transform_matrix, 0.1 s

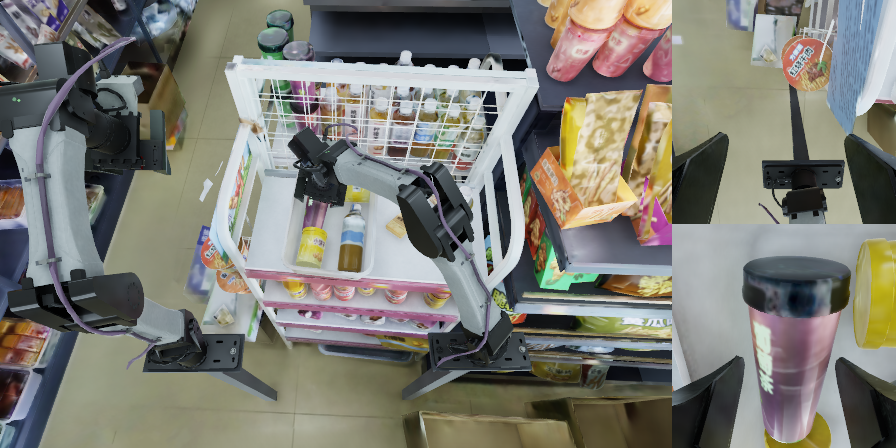R 375 47 54, 40 14 -90, -12 -97 -20, 70. L 274 352 331, 48 0 -88, -2 -100 -1, 87. Camera -158 -13 898, 48 1 -88, 0 -100 -2
right matrix: 0.907 -0.124 0.402 0.375 -0.194 -0.971 0.139 0.047 0.374 -0.204 -0.905 0.054; gripper: 0.070
left matrix: 0.878 -0.017 0.479 0.274 -0.018 -1.000 -0.003 0.352 0.479 -0.006 -0.878 0.331; gripper: 0.087

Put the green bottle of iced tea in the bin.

right matrix: 0.880 -0.164 0.447 0.373 -0.239 -0.964 0.118 0.041 0.411 -0.210 -0.887 0.120; gripper: 0.069
left matrix: 0.878 -0.017 0.478 0.274 -0.018 -1.000 -0.003 0.352 0.478 -0.006 -0.878 0.331
